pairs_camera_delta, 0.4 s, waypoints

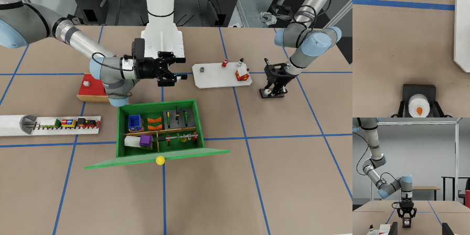R 33 -178 564, 100 -2 7, 5 91 -41, 74. L 499 -142 836, -3 41 91, -11 -91 40, 47. Camera 707, 5 -42 -91

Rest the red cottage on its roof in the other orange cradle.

R: position x=+0 y=+0 z=+0 rotation rx=+0.0 ry=-0.1 rz=+0.0 grip=-1 | L: position x=-16 y=-40 z=-52 rotation rx=+0.0 ry=-0.1 rz=+0.0 grip=+29
